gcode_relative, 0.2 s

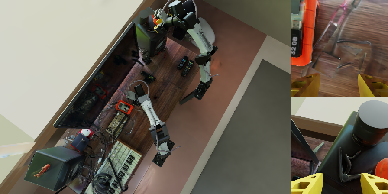R 523 -362 371, 76 18 -62, 25 -97 3, 42. L 409 92 80, 39 7 -92, 23 -97 2, 42. Camera 221 236 1251, 11 -17 -98, -83 -55 0

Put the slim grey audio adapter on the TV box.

T1 G91 G1 X0.0 Y0.0 Z0.0 A0.0 B0.0 C0.0 S41.7
T2 G91 G1 X-17.0 Y-19.2 Z-1.8 A-0.3 B-0.4 C2.5 S40.9
